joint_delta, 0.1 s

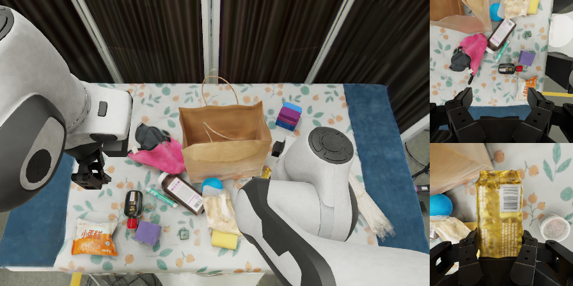R joints 4 -11 11 -157 16 145 -32, 371 -141 130, -4 12 -99, -21 -97 -11, 49. L joints -2 -33 -6 -140 -3 110 35, 382 192 355, 4 1 -100, -100 -6 -4, 76. Camera 200 -25 860, 40 4 -92, 6 -100 -2

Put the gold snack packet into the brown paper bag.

R494481473543528396496500 L498522485534491489466501
